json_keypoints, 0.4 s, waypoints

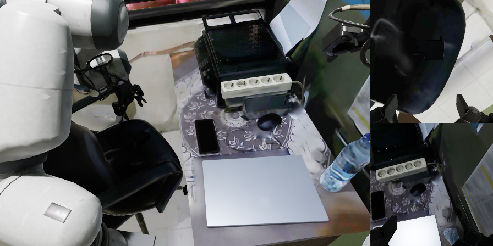R 351 -236 407, 50 1 -87, -1 -100 -2, 89. L 568 409 -31, -5 -12 -99, 90 -43 0, 89. Camera -101 -4 712, 64 18 -75, 17 -98 -9
{"right": {"points": [291.3, -237.7, 510.6, 352.0, -181.5, 407.9, 350.8, -290.7, 405.6]}, "left": {"points": [574.8, 423.5, 87.7, 617.7, 385.7, -31.1, 519.1, 432.8, -31.4]}}

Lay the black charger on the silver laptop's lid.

{"left": {"points": [613.0, 457.5, -25.7, 655.7, 422.8, -145.5, 558.7, 472.9, -144.8]}}
